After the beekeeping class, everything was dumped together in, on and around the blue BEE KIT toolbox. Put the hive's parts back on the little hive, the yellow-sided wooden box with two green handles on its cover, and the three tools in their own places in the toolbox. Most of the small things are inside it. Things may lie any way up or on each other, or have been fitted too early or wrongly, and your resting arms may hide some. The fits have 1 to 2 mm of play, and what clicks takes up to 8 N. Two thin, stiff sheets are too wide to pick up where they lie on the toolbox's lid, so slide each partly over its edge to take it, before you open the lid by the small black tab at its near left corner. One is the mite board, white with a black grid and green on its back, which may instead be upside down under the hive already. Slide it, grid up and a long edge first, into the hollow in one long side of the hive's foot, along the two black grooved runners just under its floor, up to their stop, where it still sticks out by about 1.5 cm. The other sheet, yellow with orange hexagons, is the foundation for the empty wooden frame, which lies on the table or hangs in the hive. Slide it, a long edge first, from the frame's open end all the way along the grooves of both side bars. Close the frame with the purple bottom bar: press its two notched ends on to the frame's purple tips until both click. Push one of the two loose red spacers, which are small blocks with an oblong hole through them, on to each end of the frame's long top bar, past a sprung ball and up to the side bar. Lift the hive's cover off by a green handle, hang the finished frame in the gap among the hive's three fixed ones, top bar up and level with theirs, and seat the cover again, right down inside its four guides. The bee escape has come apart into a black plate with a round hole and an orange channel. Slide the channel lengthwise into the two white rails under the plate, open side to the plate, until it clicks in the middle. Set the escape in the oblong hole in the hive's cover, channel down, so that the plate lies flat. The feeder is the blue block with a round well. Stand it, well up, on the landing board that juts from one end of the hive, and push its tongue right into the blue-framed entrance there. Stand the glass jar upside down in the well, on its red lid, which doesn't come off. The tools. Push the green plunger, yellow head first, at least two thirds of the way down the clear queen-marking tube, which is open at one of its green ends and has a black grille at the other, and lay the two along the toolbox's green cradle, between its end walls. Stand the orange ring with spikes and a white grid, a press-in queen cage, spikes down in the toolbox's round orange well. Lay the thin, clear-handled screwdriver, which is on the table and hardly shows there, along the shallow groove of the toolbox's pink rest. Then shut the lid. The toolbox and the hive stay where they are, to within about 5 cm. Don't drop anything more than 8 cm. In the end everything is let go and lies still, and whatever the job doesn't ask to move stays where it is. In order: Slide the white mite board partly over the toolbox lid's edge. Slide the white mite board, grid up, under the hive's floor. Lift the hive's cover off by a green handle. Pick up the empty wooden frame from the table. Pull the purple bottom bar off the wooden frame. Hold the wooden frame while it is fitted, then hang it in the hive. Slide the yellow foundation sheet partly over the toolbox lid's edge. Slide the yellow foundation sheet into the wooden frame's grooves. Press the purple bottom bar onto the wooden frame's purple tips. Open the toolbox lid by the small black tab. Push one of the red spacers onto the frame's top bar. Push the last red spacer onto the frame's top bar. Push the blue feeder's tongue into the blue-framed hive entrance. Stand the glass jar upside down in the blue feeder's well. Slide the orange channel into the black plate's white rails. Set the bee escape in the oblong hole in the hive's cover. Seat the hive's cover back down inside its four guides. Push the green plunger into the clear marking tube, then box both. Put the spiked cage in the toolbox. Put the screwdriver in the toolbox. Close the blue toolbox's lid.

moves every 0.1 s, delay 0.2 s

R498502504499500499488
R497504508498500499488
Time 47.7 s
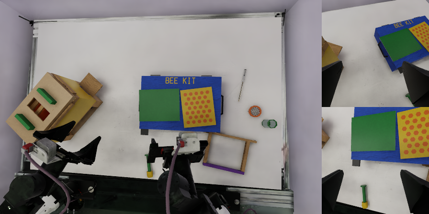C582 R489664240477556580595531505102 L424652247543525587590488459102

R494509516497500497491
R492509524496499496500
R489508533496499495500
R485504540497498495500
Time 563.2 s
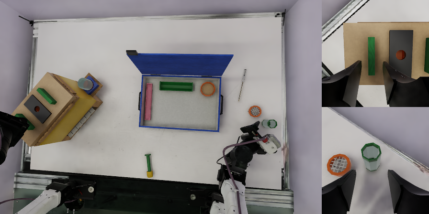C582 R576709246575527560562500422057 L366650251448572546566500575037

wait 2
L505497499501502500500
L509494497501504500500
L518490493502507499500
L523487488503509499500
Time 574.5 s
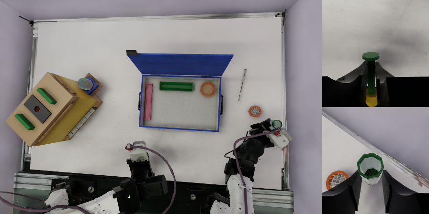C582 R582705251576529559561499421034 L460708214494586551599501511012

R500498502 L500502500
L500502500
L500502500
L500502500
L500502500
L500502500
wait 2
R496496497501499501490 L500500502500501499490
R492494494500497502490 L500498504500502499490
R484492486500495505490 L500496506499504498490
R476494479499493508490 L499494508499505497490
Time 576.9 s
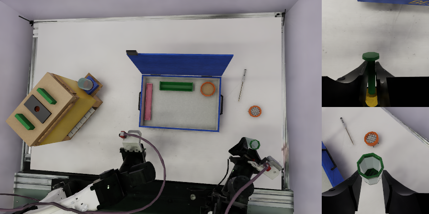C582 R554689234548539578577524441034 L458699224508587549600491499013

R450512483490488519490 L504485512499513493490
R452509482491488519490 L505484512499513492490
R455507483492490518490 L505484511499513492490
R454504484493489519490 L506482513499513491490
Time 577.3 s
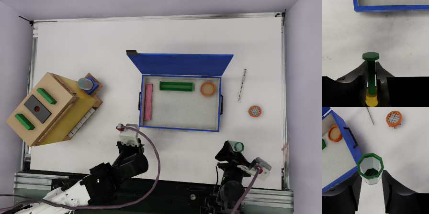C582 R540688232530547583580535451034 L458696228515588546599487492013

R453503484493489519490 L507479513500514491490
R456503485493490518490 L509478513500513490490
R455501485494490517490 L511475515501514489490
R455501485494490517490 L512473516501514488490
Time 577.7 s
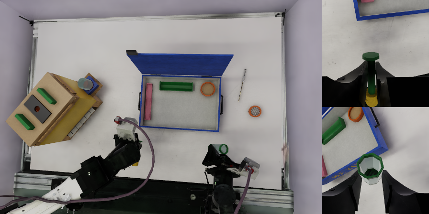C582 R528686230513551585579546460034 L456694232521588542598484486013

R458501486494491516490 L512473515502514489490
R459500487494492516490 L511472516502514489490
R459498488494493516490 L511472515502514488490
R461499490494493515490 L510474514501514489490
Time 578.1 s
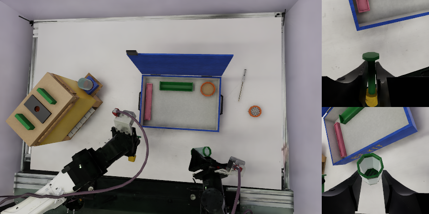C582 R513684227492552585576558471034 L456690236529588538595478478013

R460498491494493515490 L509475514501514489490
R460495494496493516490 L509475514501515490490
R459493494497492516490 L509479512500514491490
R457491495498492516490 L508481512499514492490
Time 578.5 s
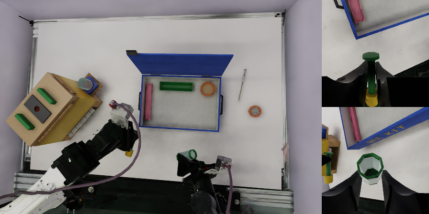C582 R499682223473553580569569478034 L456683242539585535591470470013

R454492494497491517490 L508485512498515492490
R455494493497490516490 L507489511498515493490
R454495493497490516490 L507489510498514492490
R453495492497489516490 L507487509498514492490
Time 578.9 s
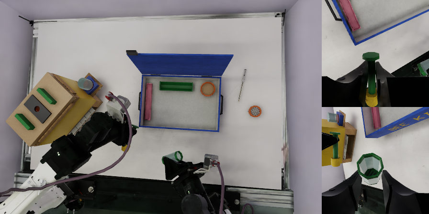C582 R486678221457547577559579485034 L456676247548582531586464463013

R454498491497489515490 L508487508499514492490
R453498491496488515490 L508486509499514492490
R453497491497488516490 L506488508499514492490
R454496491497488516490 L506488507498513493490
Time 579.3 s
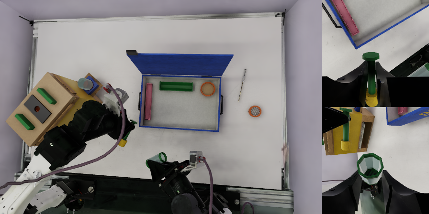C582 R474674220444540572549586490034 L456673250553580527581460458013

R453495493498487517490 L507490507498512493490
R452492495498487517490 L508490506498512493490
R454492497499487517490 L508492504499511493490
R454490500499486517490 L508493504499511494490
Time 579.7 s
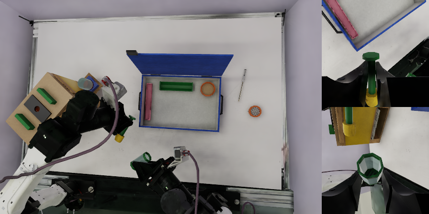C582 R461672219432533565538592493034 L455669254558578522576457452013

R454486504500486519490 L507493505499510494490
R455485506500486519490 L508492506499510494490
R457480508501486519490 L506495502499508494490
R462472509502488519490 L504498497499507495490
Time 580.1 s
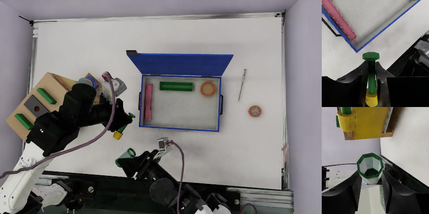C582 R446673221421525556526596494034 L456666256562577518572454448013

R468468509503489518490 L504500493499506495490
R474473506503490516490 L503500493499505496490
R480480504502492513490 L503500493499505496490
R484486503501493510490 L503496494501505495490
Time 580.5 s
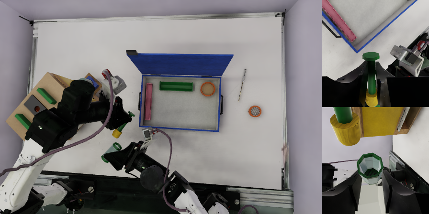C582 R435670226413514548513599496034 L455666257563576515570453447013

R490490501501495507490 L501494492501505495490
R494491500501496505490 L500494490501504495490
R497494499501497503490 L499491490502504494490
R498497499 L499489489502504494490
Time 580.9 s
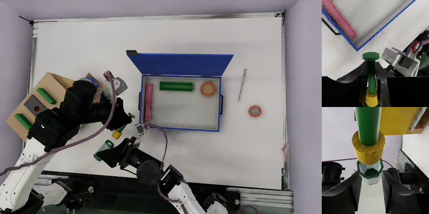C582 R431667227410507544506600497034 L455668256562577513571452448013

L499489490503504494490
L501490493503504494490
R499502500 L503492495503504494490
L505492498503504494490
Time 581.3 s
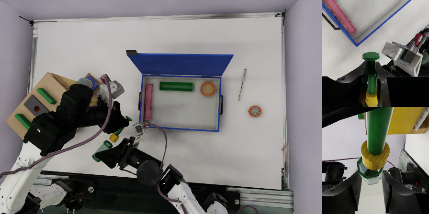C582 R430665227409504542504600499034 L452668253562578513571452448013

L506492499503504494490
L506492499503504494490
L506492499503504494490
L505492499503504494490
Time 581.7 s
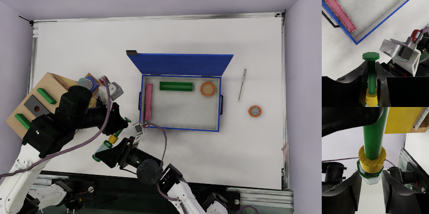C582 R430665227409504541503600498034 L452668252562578513571452448013

L504493500502503496490
L503496500501502497490
L502499500
hold
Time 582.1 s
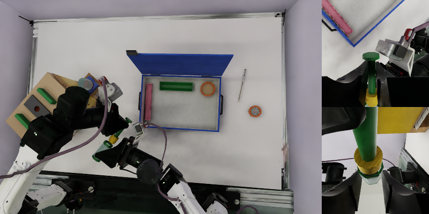C582 R430665227409504541503600498034 L453666252566574513567450445013

hold
hold
L499502501
hold
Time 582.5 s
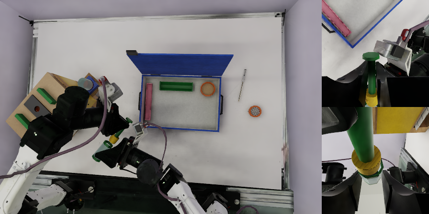C582 R430665227409504541503600498034 L454665252567573512566449444013

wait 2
R502500501500501500490
R503500502500502500490
R504499503500503500490
R505499504500503500490
R505499503500503500490
R505499503
R504499501
R504499500
R504499500
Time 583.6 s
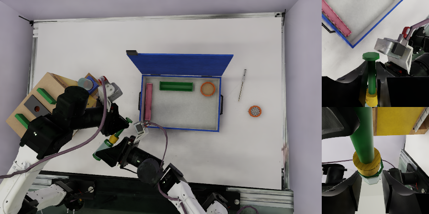C582 R430665228410504543503600498034 L454665252567573512566449444013

R504499500
R503499499
R503500499
R502503499
R501506499
R501507499
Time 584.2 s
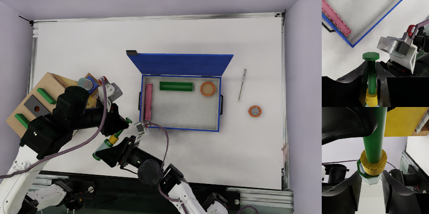C582 R431664228410502544502600499034 L453665252567573512566449444013

R501506499
R500505499
R500503499
R500502499
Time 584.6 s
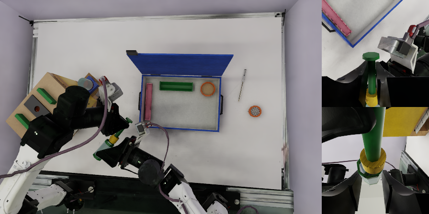C582 R431664228410503544502600499034 L454666252567574512566449445013

hold
hold
hold
hold
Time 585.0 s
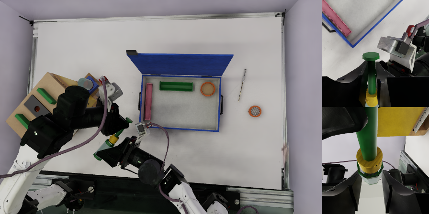C582 R431665228410503544503600498034 L454666252567574512566449445013

hold
R501500501
R502500503
R503500504
R504500505
R504500504
R504500503
R503500501
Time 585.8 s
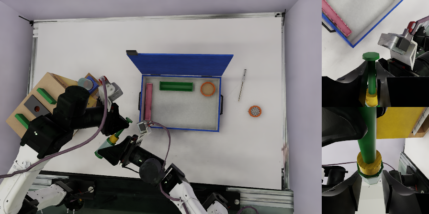C582 R432665230411504545503600498034 L453666252567574512566449445013

hold
hold
hold
hold
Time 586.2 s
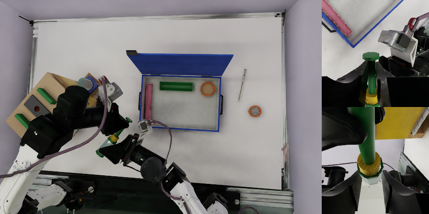C582 R433665231411504545503600498034 L453666252566574512566450445013

R502499502
R504500505
R507500509
R509500512500499500490
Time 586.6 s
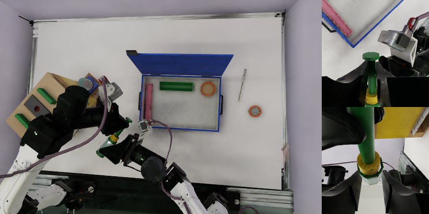C582 R433665230410504544503600498034 L453666252566574512566449445013

R511500516
R512500519 L498501498
R512500521 L496501497
R510501520500503499490 L495502497
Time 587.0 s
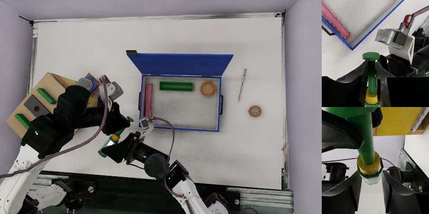C582 R436665231409503540503600498034 L455665253568572513565449444013

R505501512 L497500500
R502501508 L499499502
R502501508 L500498503
R502500509 L500498503
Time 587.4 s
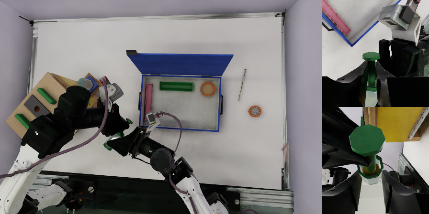C582 R440665237410504544503600498034 L454666251566574511566449445013

R502500509 L500498503
R501501509 L499498503
R499501507 L499499503
R497501505 L499499502
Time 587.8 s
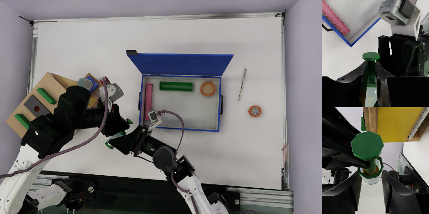C582 R441665238410503544503600498034 L454666251567574510565448445013

R497501505 L498499502
R497501505 L498499502
R497501505 L499499502
R497501505 L499499502
R498500503
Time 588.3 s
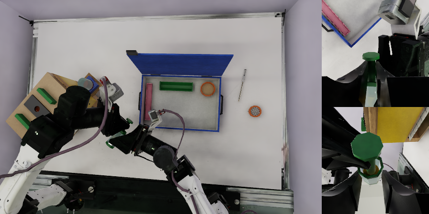C582 R442665239410504544503600497034 L454666251567574511566449445013

R498499501 L501498499
L502498498
L502498498
L502498498
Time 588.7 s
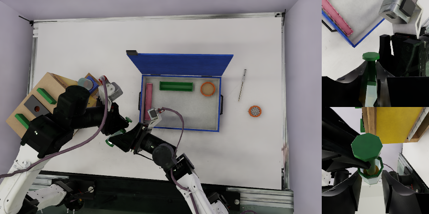C582 R441666240410505543503600497034 L453666252566574513567450445013

L502498498
R500499500501500500522 L502498498
R500499500501500500522 L502498498
R502500499500500500521 L502498498
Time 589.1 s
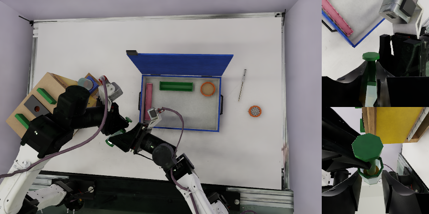C582 R441666240410505543504600497034 L453666252566574513567450445013

R505501498 L502498498
R509501496 L502498498
R512501495 L502498498
R517501492 L502498498
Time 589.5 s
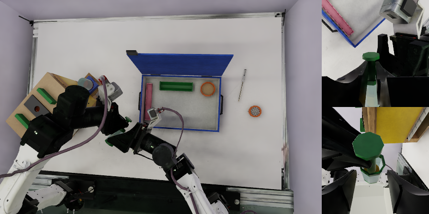C582 R441665240410504543504600498054 L453666252566574513567450445013

R519502489 L502499498
R516505489 L502499498
R514507490 L502499498
R512509490 L502499498
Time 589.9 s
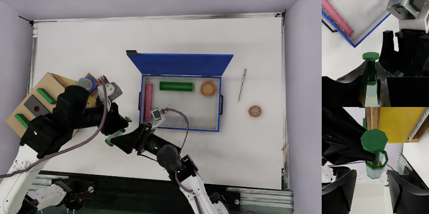C582 R445663239410502544502600499054 L453666252566574513567450444013

R513510491498500498500 L502499498
R514509491 L502499498
R513508491 L501500499
R513508491 L501500499
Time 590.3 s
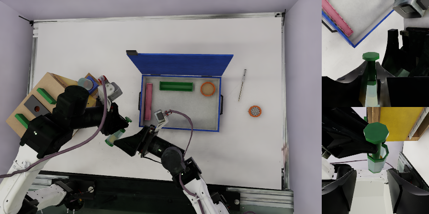C582 R448663238410502543502600500054 L453666252566574513566450444013

R510509492497500498500
R508510493497500498500
R505511494497500498500
R504512495497500498500
